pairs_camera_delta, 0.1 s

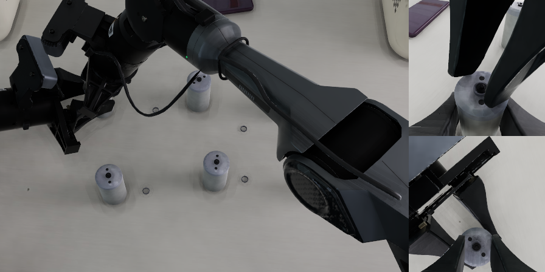R -153 -81 731, -49 25 84, 32 -84 44, 24. L -158 -59 773, 81 -17 56, 44 80 -40, 35. Camera 701, 3 -46 -89

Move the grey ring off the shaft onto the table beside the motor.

R: position x=+0 y=-2 z=-5 rotation rx=+0.2 ry=-0.1 rz=+0.0 grip=+1 | L: position x=+0 y=+0 z=+0 grip=-9
